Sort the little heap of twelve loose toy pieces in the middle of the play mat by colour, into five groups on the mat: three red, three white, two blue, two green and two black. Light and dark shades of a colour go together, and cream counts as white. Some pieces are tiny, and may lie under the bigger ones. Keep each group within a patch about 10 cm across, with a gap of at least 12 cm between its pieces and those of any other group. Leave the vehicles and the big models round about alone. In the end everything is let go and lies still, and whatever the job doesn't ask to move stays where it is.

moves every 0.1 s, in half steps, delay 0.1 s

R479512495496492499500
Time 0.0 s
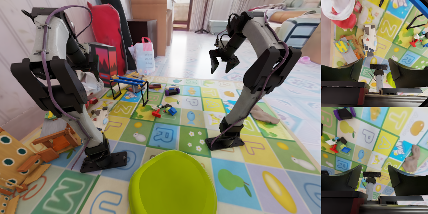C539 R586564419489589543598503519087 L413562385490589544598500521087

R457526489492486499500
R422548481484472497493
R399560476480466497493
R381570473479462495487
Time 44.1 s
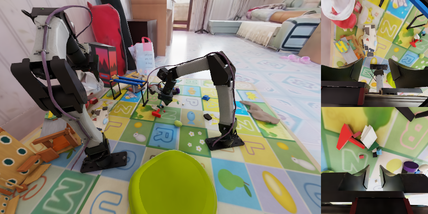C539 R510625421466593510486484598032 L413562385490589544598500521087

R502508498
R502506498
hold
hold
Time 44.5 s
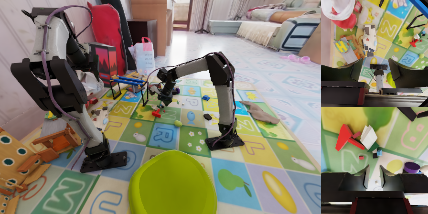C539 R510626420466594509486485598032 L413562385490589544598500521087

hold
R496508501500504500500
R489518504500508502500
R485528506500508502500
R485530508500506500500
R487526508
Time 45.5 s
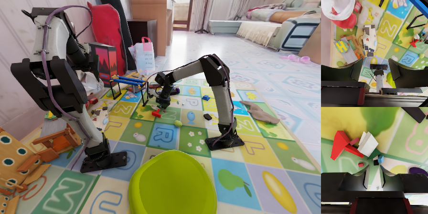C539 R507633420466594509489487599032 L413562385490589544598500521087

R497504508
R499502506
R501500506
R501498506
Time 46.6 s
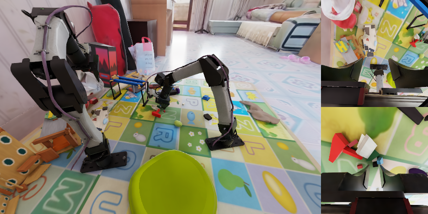C539 R507633421465593509490486599031 L413562385490589544598500521087

R502500500500500500493
R502500502500500500493
R502500502500500500493
R502500502500500500493
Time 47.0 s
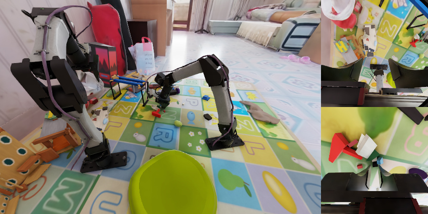C539 R507633421465593509490486599022 L413562385490589544598500521087

R502500502500500500493
R502500500500500500493
R500500500500500500494
R500500500500500500495
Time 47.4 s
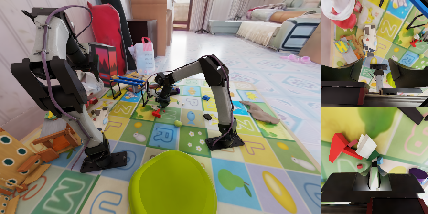C539 R507633421465593509490486599015 L413562385490589544598500521087

R500474500500500500495
R500448500500500500506
R528420488498500498500
R556394477496500497500
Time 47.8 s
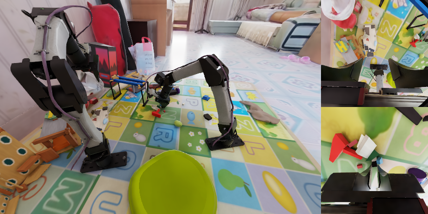C539 R506632421466593509490486599015 L413562385490589544598500521087

R607402452495498495500
R643412440495498495500
R668442426491496492500
R667466421487492492500
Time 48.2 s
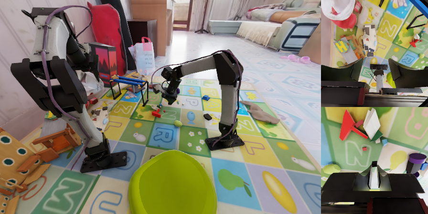C539 R521621417468594509492487599015 L413562385490589544598500521087

R659480418487490494500
R653482415486488496500
R643486418486486498500
R630490422488486500500
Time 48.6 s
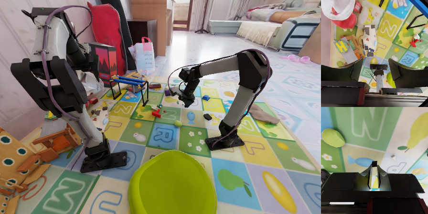C539 R548620407474596506494492600015 L413562385490589544598500521087

R611506427486484500500
R597520428486484500500
R566534442488484500500
R542542452489484502500
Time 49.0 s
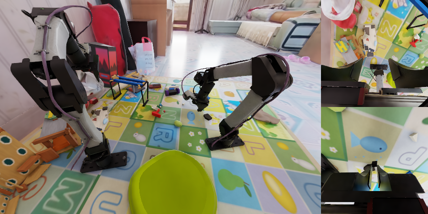C539 R568623400477597501494497600015 L413562385490589544598500521087

R516538466493486505500
R500532486499488508500
R490520496503492509500
R488514500503494509500
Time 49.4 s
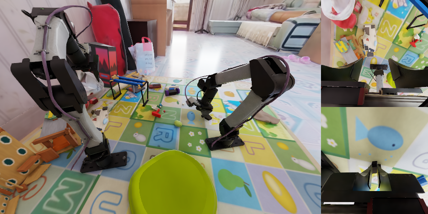C539 R573630394479598496490502599015 L413562385490589544598500521087

R490506498501494508500
R491500494501494508500
R491498492499494508500
R492498489497496508500
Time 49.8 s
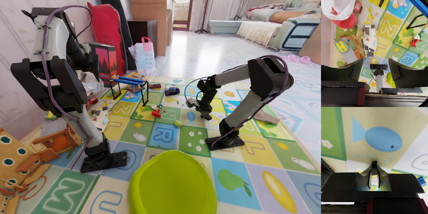C539 R572632396478598498489500599015 L413562385490589544598500521087

R492496489497496508500
R492496489497496508500
R496496489497496506500
R497496491
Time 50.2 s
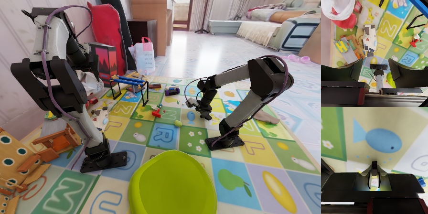C539 R571632395477597497488500599015 L413562385490589544598500521087

R499496492498500502516
R501496492498500502516
R503496492498500500511
R503496492
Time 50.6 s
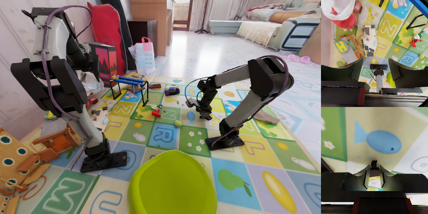C539 R571632395475597497487500599030 L413562385490589544598500521087

R503498494
R503500496
hold
hold
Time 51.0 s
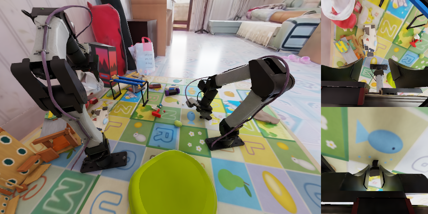C539 R571632394475597496487501599030 L413562385490589544598500521087

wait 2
R495478503498514498500
R493454505494526497500
R471442518489556492500
R450438533485578490500
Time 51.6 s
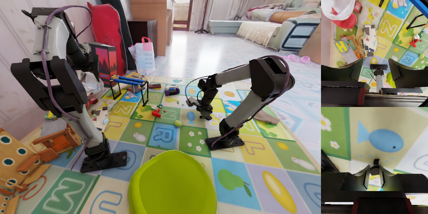C539 R571629394475597495493503600030 L413562385490589544598500521087

R434458534480596487500
R434480532474608484500
R432492532475614482500
R429494537477618480500
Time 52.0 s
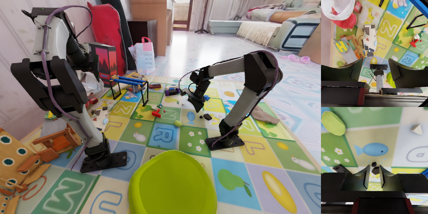C539 R560622400477597496531512594030 L413562385490589544598500521087

R425496541481618481500
R424500543483618481500
R423502540485618481500
R422504542485618481500
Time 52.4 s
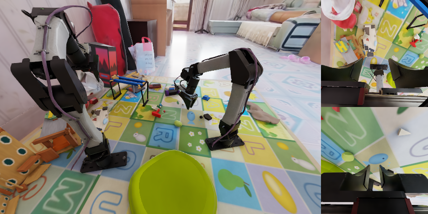C539 R547621405481598496575517564030 L413562385490589544598500521087

R420504544487618482500
R420506544487618482500
R420508544489618480500
R420508544489618480500
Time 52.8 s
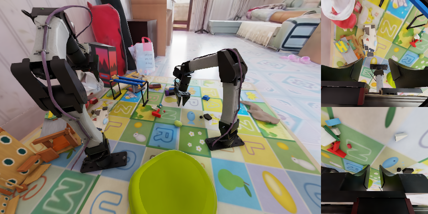C539 R535620412485599497597515516030 L413562385490589544598500521087

R422512544491618480500
R422514544491618480500
R424518545493618481500
R424520547493618481500
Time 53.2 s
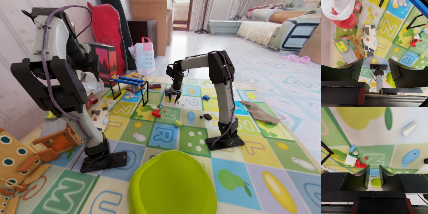C539 R521620418489599498593509464030 L413562385490589544598500521087

R431526542495614481500
R437530541495608481500
R454536533497592481500
R465538529499578482500
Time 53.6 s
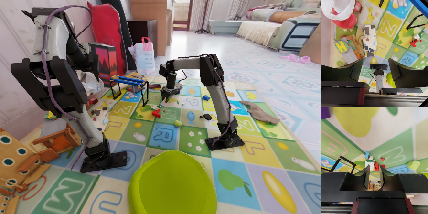C539 R509621423493600498565503424030 L413562385490589544598500521087

R484538522501556484500
R493536517502536486500
R500530514502522488500
R500526512502514490500
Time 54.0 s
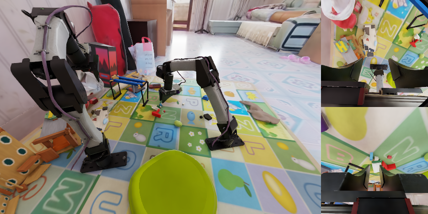C539 R505623425496600498544500410030 L413562385490589544598500521087

R500526510502510490500
R500524510504508490500
R500524510504506490500
R500524510504506490500
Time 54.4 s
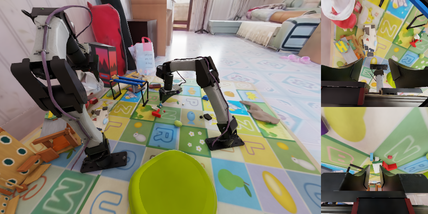C539 R506624425497600498542499409030 L413562385490589544598500521087

R501520508503504492500
R501512506
R499502504
R499498504
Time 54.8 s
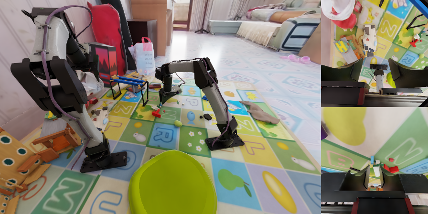C539 R506627426501600499540499408030 L413562385490589544598500521087

hold
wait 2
R497512506
R494526511
R494536511
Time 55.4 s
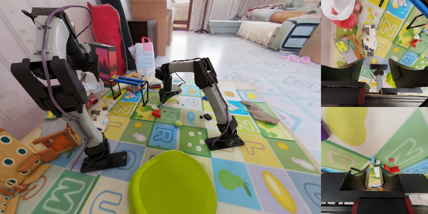C539 R506627426501600499539499408030 L413562385490589544598500521087

R494542513
R494534513
R496530512
R499526508
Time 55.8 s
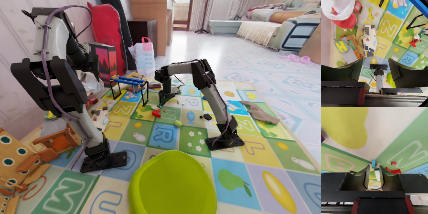C539 R505631427502600499539498408030 L413562385490589544598500521087

R501520506
R501516504
R501516504
R504516503
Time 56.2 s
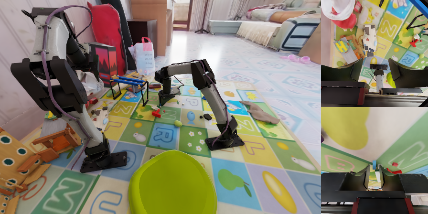C539 R505632428501600499539499408030 L413562385490589544598500521087

R503516505
R502512502
R500506502
R500504502500498502495
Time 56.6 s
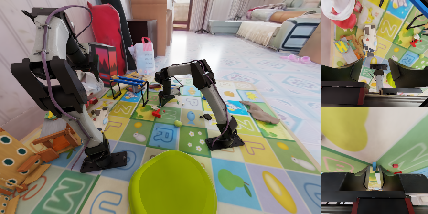C539 R505634428501600499539499408030 L413562385490589544598500521087

R500502500498498502495
R500500500498498502493
R500500500498498502493
R500498500498500502493
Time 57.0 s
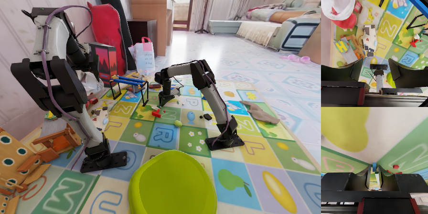C539 R505634428501600500540499408023 L413562385490589544598500521087

R500496500500500502493
R500496500500500502493
R498498500500500500493
R498498500500500500495
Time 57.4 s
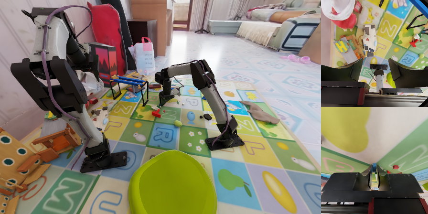C539 R505635428501600499540499408012 L413562385490589544598500521087

R500498500500500500495
R500498500500500500495
R500498500500500500495
R500472500500500500506
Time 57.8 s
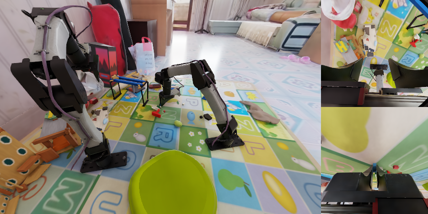C539 R505635428501600499540499408010 L413562385490589544598500521087

R500448500
R527420510500494500500
R560406518498486498500
R611422530497480495500
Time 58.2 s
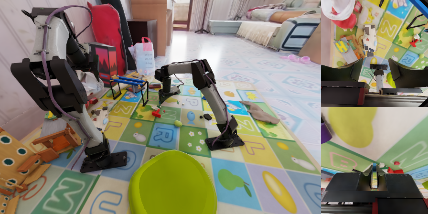C539 R505629430500600501541501409010 L413562385490589544598500521087

R644432539498474498500
R657442543500470500500
R658450539502464500500
R650456538502460500500
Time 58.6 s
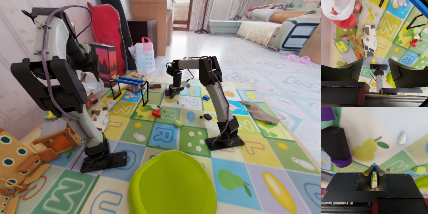C539 R527625440501600499547498412010 L413562385490589544598500521087

R644464535502458500500
R644464537502458500500
R643464541502458500500
R639468544504458501500
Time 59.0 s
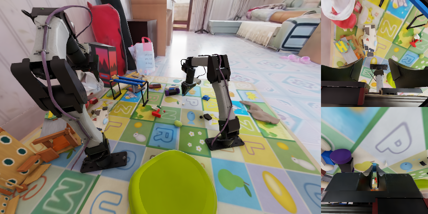C539 R552623450501600499559499419010 L413562385490589544598500521087

R637484542500458500500
R625508530494460497500
R614520524492462497500
R591530515492466499500
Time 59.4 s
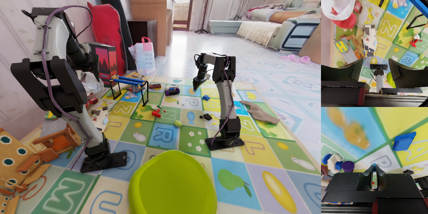C539 R575621460500600504570503429010 L413562385490589544598500521087

R571536511496470499500
R540544502494476499500
R516550499494482499500
R502546502498488500500
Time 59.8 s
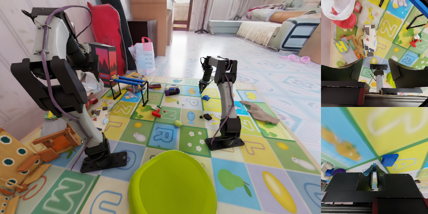C539 R587627462500600500578500437010 L413562385490589544598500521087

R495544503500492500500
R495534505
R495526507
R495518507
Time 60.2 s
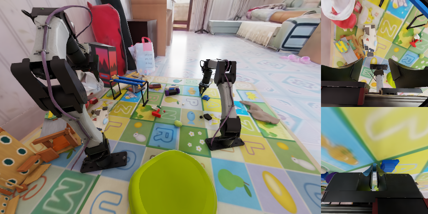C539 R588632462500600499580499440010 L413562385490589544598500521087

R495514503
R494512501
R494512499
R494510499
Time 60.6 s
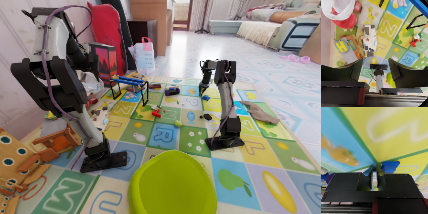C539 R588633462500600500580500440010 L413562385490589544598500521087

R494508501
R494506501
R496506501
R494506499498500500516
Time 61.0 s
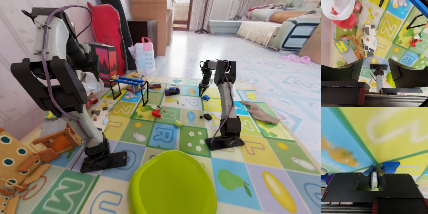C539 R588634463500600500580500440010 L413562385490589544598500521087

R496502499498500500516
R498500500500500500511
R500496500
R500494500
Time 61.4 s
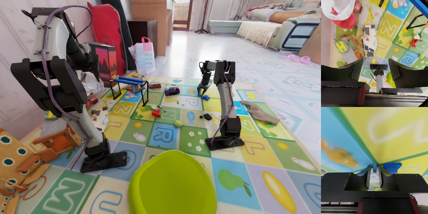C539 R587635462500600499580499441025 L413562385490589544598500521087

R500494500
R500494500
R500494500
R500494500
R500494500
R500494500
R500496500
R500496500
R500496500
R500496500
R500470500
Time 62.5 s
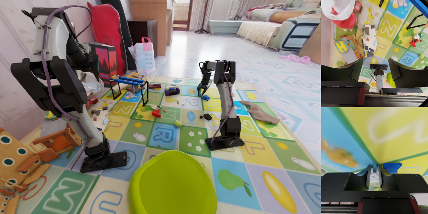C539 R587635462500600500580500441025 L413562385490589544598500521087

R500444500
R479408491504502501500
R459384477506504501500
R415398446498506502506
R382408428494508501506
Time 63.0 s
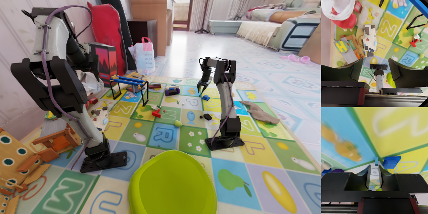C539 R584627462500600502580501441026 L413562385490589544598500521087

R360438415492510501510
R356466412492512501506
R362482415494516499510
R365482432502520500507
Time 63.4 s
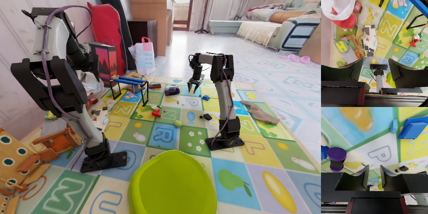C539 R561619448501600497582498442037 L413562385490589544598500521087

R363478444508520501510
R361474447510520504506
R361474447510520504513
R361478445508522503510
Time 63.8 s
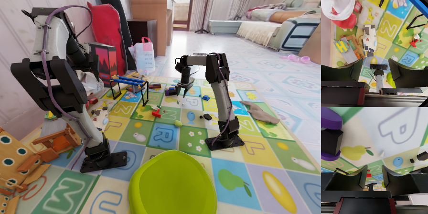C539 R538619436502600496580496441050 L413562385490589544598500521087

R365480446508522503506
R367478448506522503500
R375480456506522503500
R387492458502520502500
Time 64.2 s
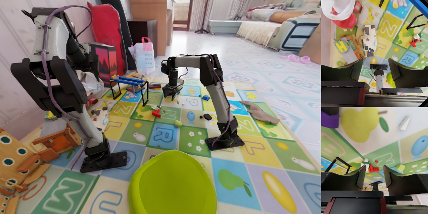C539 R514616425500600501578501438057 L413562385490589544598500521087

R414516454493520495500
R428528456489518492500
R443528465491516491500
R454524470491514492500
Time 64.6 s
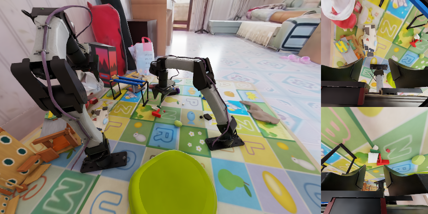C539 R497616418497600503576504435057 L413562385490589544598500521087

R471522477493512493500
R484524483493510493500
R496526489493510493500
R499526494493508493500
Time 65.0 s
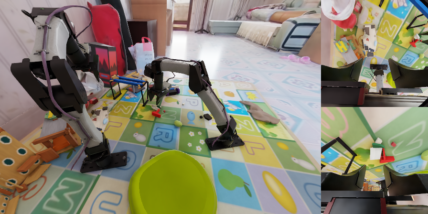C539 R492618415498600502574503432057 L413562385490589544598500521087

R501524496493506493500
R501524496493504493500
R501520496495504493500
R501516496495504495500
